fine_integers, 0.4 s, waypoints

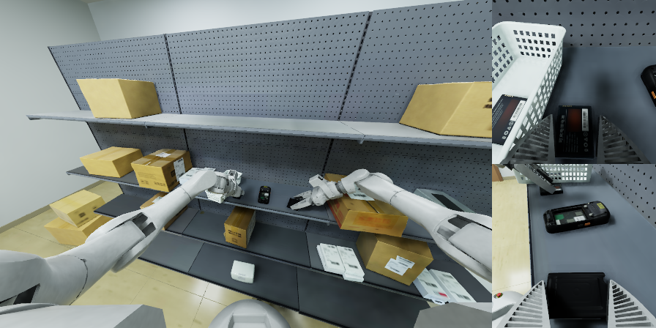R 496 -259 32, 35 63 -69, 87 -49 0, 80. L 592 73 26, 68 -20 -71, -28 -96 0, 57. Base. Camera -106 26 592, 89 0 -46, 0 -100 0
49588,-25897,3214,-22215,-13013,-9451,7982,59170,7297,2577,27815,-3996,11505,5671,0,0,0

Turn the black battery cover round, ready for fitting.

49608,-25826,2552,-22199,-13024,-9447,6792,59160,7282,2582,27792,-4020,11523,5786,0,7,-1
